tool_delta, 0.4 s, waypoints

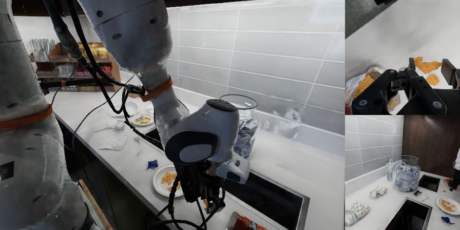R 106 500 334, 0 100 0, -22 0 97, 44. Camera 550, 0 48 88, 100 1 0

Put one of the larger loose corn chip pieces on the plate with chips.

R551580504500500452501
